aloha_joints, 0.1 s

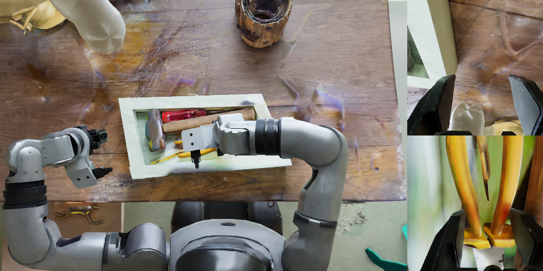R joints -108 -30 85 -8 73 67 25, 228 13 67, -2 13 -99, 99 17 0, 40. L joints -131 105 -118 9 31 -79 -44, 224 293 132, 23 1 -97, -20 98 -3, 49. Camera 145 -1 858, 12 6 -99, 2 -100 -6
[-2.286, 1.840, -2.059, 0.155, 0.533, -1.378, -0.759, 0.60, -1.878, -0.515, 1.490, -0.140, 1.266, 1.176, 0.442, 0.49]

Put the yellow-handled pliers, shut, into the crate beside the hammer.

[-2.286, 1.840, -2.059, 0.155, 0.533, -1.378, -0.759, 0.60, -1.866, -0.509, 1.493, -0.137, 1.266, 1.174, 0.437, 0.00]
